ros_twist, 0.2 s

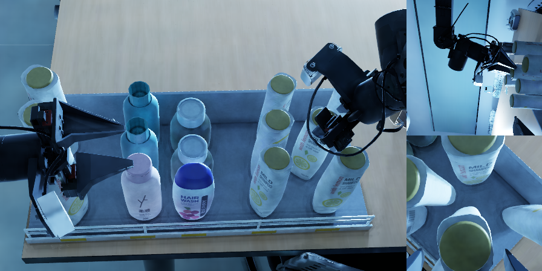R 447 -236 200, 28 30 -91, 71 -71 -1, 62. L 326 80 318, 9 -100 4, 0 -4 -100, 84. Camera 5 1 872, 52 -4 -85, -1 -100 4

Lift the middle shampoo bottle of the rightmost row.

right_twist: {linear: {x: 0.010, y: 0.008, z: -0.094}, angular: {x: 0.00, y: 0.00, z: 0.00}}
right_gripper: {position: 0.062}
left_twist: {linear: {x: 0.000, y: 0.000, z: 0.000}, angular: {x: 0.00, y: 0.00, z: 0.00}}
left_gripper: {position: 0.085}
